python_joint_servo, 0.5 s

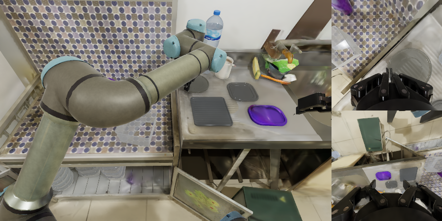R joints 46 -126 111 -96 -70 -40, 383 -362 422, 48 2 -87, -1 100 2, 88. L joints 56 -47 52 -94 -90 92, 717 -21 183, 0 1 -100, 81 -58 0, 5. Camera 3 -8 773, 67 9 -73, 15 -99 2
right.servo_j([0.794, -2.201, 1.933, -1.683, -1.214, -0.697])
right.gripper.move(0.088)
left.servo_j([0.977, -0.820, 0.900, -1.645, -1.571, 1.605])
left.gripper.move(0.005)

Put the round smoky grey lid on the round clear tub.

left.servo_j([1.090, -0.957, 0.867, -1.483, -1.573, 1.581])
left.gripper.move(0.000)
